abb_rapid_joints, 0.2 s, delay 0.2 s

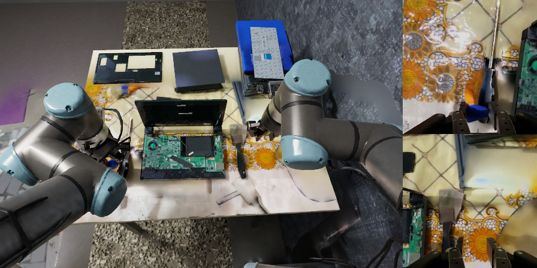R joints 81 -98 133 -132 -89 -188, 417 -227 110, 14 -1 -99, -2 -100 1, 37. L joints 58 -96 136 -130 -90 141, 373 225 64, 0 0 -100, 12 -99 0, 36. Camera 78 -6 753, 48 -5 -87, -6 -100 2
T_ROB_R: MoveAbsJ [81.0,-97.9,132.6,-132.5,-88.9,-188.0], vmax, fine, tool0;
T_ROB_R: g_MoveTo 36.9;
T_ROB_L: MoveAbsJ [57.7,-95.9,136.0,-130.0,-89.7,141.1], vmax, fine, tool0;
T_ROB_L: g_MoveTo 36.5;

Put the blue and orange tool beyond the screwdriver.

T_ROB_R: g_MoveTo 37.3;
T_ROB_L: MoveAbsJ [63.0,-97.1,141.6,-134.4,-89.7,154.2], vmax, fine, tool0;
T_ROB_L: g_MoveTo 0.2;
